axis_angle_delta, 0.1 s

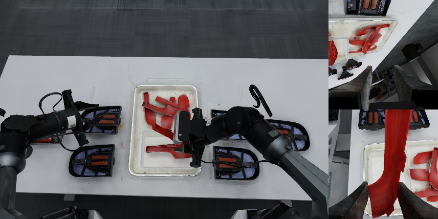R 211 -37 203, 5 59 -81, 100 -8 0, 44. L 298 214 219, 51 -60 -62, 86 31 40, 32. Camera 1 -2 856, 43 1 -90, 0 -100 -2

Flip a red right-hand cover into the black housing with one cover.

right position: 0.1 0.3 0.8; rotation: 0.96 -0.25 0.09 5.7; gripper: 3.0
left position: -0.8 -2.5 1.0; rotation: -0.99 0.17 0.01 5.1; gripper: 3.2
